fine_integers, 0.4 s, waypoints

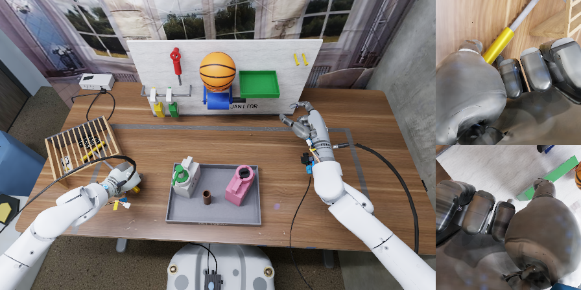R 661 -215 230, 63 65 -42, -72 70 0, 45, tips -61 -132 236, -57 -186 238, -27 -138 139, -6 -140 136, 14 -147 129. L 489 348 16, 28 49 -83, 89 -46 3, 32, tips -61 135 237, -60 176 238, -27 136 142, -7 138 139, 12 145 130. Camera 152 3 853, 52 1 -85, 2 -100 -1
66113,-21488,23035,-7952,18829,5049,4514,-6052,-13186,23619,-5709,-18637,23771,-2655,-13831,13882,-558,-14011,13562,1383,-14689,12854,48898,34765,1600,-23488,-14431,-7439,3221,-6125,13463,23742,-6019,17633,23795,-2748,13617,14247,-663,13824,13858,1248,14502,13046

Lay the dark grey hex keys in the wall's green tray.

66117,-21497,23038,-7950,18829,5037,4713,-6050,-13197,23619,-5709,-18637,23771,-2656,-13833,13879,-558,-14011,13562,1382,-14690,12854,47893,33190,1141,-22847,-14431,-7883,0,-5726,14308,23472,-5763,16991,23622,-2748,13618,14247,-663,13824,13858,1246,14505,13044
